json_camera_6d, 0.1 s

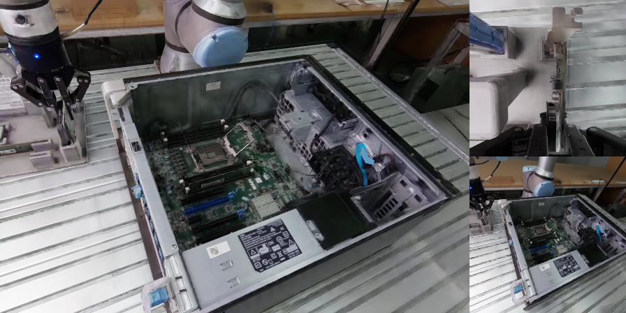R -346 -88 581, -12 68 72, 93 -19 33, 16. Camera 490, 14 -65 -75
{"arm": {"position": [-0.346, -0.088, 0.581], "rotation": [-0.358, -0.711, 0.605, 0.926, -0.186, 0.330], "gripper": 0.016}}

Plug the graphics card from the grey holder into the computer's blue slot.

{"arm": {"position": [-0.348, -0.090, 0.577], "rotation": [-0.358, -0.710, 0.606, 0.926, -0.183, 0.331], "gripper": 0.000}}
